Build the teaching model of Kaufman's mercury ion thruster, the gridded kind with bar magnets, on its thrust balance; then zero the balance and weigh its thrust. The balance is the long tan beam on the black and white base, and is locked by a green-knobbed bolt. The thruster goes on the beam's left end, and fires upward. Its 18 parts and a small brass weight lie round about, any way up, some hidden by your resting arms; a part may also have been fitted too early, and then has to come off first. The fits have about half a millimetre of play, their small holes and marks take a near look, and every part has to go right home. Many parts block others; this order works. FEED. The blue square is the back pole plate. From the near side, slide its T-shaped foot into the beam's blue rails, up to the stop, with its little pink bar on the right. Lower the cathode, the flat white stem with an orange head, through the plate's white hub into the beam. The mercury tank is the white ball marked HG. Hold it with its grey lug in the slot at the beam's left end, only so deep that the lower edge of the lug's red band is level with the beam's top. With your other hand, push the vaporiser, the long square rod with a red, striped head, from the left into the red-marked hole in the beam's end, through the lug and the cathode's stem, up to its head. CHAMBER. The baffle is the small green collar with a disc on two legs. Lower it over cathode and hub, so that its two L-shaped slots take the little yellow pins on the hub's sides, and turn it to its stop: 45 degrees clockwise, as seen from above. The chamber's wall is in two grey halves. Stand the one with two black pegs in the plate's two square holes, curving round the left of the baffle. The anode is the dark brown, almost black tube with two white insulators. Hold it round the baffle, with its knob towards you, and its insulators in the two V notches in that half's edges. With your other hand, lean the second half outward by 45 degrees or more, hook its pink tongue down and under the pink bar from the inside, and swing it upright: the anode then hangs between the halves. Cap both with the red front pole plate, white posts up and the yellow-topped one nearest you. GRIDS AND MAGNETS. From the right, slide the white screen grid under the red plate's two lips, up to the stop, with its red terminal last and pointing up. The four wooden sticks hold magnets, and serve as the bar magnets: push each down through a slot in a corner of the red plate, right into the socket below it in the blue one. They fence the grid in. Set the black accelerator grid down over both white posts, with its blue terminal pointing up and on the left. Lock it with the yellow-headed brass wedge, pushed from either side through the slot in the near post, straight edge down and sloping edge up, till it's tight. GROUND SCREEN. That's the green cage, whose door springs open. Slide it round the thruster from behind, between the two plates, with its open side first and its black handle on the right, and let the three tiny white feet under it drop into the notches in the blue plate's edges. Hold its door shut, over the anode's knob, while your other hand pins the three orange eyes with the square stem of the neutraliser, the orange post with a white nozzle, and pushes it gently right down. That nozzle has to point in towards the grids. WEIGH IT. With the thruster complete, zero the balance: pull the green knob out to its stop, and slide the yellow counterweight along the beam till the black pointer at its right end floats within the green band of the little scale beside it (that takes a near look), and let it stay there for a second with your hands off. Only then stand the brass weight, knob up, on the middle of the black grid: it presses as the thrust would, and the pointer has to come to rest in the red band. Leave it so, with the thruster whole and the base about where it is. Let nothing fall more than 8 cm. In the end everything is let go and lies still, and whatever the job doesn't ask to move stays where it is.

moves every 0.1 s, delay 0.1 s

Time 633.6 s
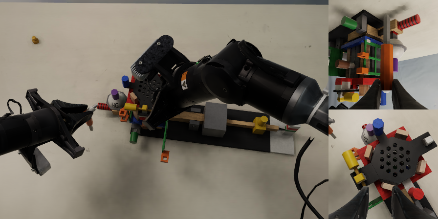C564 R499628321460585533563499577027 L461639318560559554434499575013

R502502503501515501500
R501504504501513501500
R500507505501511500500
R498510505500507500500
